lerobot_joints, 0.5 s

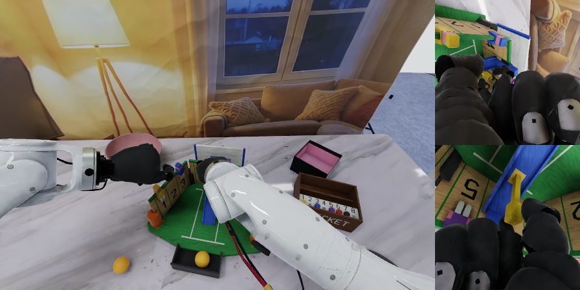R joints -56 -75 33 -87 -64 28 41, 520 21 122, 5 14 -99, -99 16 -3, 27, tips -56 -112 190, -45 -148 201, -50 -116 104, -25 -109 113, -14 -106 107. L joints 54 -28 -40 -104 91 -33 15, 481 152 223, 42 -12 -90, 37 -89 28, 30, tips -22 119 208, -9 146 209, -23 116 122, -2 109 119, 11 106 111. Camera 164 -9 619, 72 1 -69, 0 -100 -2
{"right_j1.pos": -55.7, "right_j2.pos": -74.8, "right_j3.pos": 33.0, "right_j4.pos": -87.2, "right_j5.pos": -64.3, "right_j6.pos": 27.6, "right_j7.pos": 40.9, "right_grip.pos": 28, "right_thumb_x.pos": -55.7, "right_thumb_y.pos": -112.2, "right_thumb_z.pos": 190.2, "right_index_x.pos": -44.9, "right_index_y.pos": -147.8, "right_index_z.pos": 200.6, "right_middle_x.pos": -49.9, "right_middle_y.pos": -116.0, "right_middle_z.pos": 103.8, "right_ring_x.pos": -25.5, "right_ring_y.pos": -108.8, "right_ring_z.pos": 112.9, "right_little_x.pos": -14.1, "right_little_y.pos": -106.5, "right_little_z.pos": 107.4, "left_j1.pos": 53.8, "left_j2.pos": -28.2, "left_j3.pos": -40.1, "left_j4.pos": -104.4, "left_j5.pos": 90.7, "left_j6.pos": -33.5, "left_j7.pos": 15.0, "left_grip.pos": 31, "left_thumb_x.pos": -22.2, "left_thumb_y.pos": 118.7, "left_thumb_z.pos": 208.5, "left_index_x.pos": -9.1, "left_index_y.pos": 145.6, "left_index_z.pos": 208.6, "left_middle_x.pos": -23.3, "left_middle_y.pos": 116.4, "left_middle_z.pos": 121.8, "left_ring_x.pos": -2.4, "left_ring_y.pos": 109.5, "left_ring_z.pos": 119.3, "left_little_x.pos": 11.2, "left_little_y.pos": 106.1, "left_little_z.pos": 111.4}

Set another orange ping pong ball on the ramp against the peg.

{"right_j1.pos": -54.2, "right_j2.pos": -74.0, "right_j3.pos": 33.2, "right_j4.pos": -90.3, "right_j5.pos": -64.2, "right_j6.pos": 27.5, "right_j7.pos": 45.3, "right_grip.pos": 61, "right_thumb_x.pos": -63.3, "right_thumb_y.pos": -104.3, "right_thumb_z.pos": 191.9, "right_index_x.pos": -52.2, "right_index_y.pos": -159.3, "right_index_z.pos": 205.2, "right_middle_x.pos": -49.9, "right_middle_y.pos": -116.0, "right_middle_z.pos": 103.8, "right_ring_x.pos": -25.5, "right_ring_y.pos": -108.8, "right_ring_z.pos": 112.8, "right_little_x.pos": -14.1, "right_little_y.pos": -106.5, "right_little_z.pos": 107.4, "left_j1.pos": 53.8, "left_j2.pos": -28.2, "left_j3.pos": -40.1, "left_j4.pos": -104.4, "left_j5.pos": 90.7, "left_j6.pos": -33.5, "left_j7.pos": 15.0, "left_grip.pos": 33, "left_thumb_x.pos": -21.7, "left_thumb_y.pos": 119.0, "left_thumb_z.pos": 208.3, "left_index_x.pos": -8.8, "left_index_y.pos": 144.9, "left_index_z.pos": 208.1, "left_middle_x.pos": -23.3, "left_middle_y.pos": 116.4, "left_middle_z.pos": 121.8, "left_ring_x.pos": -2.5, "left_ring_y.pos": 109.5, "left_ring_z.pos": 119.3, "left_little_x.pos": 11.2, "left_little_y.pos": 106.1, "left_little_z.pos": 111.4}
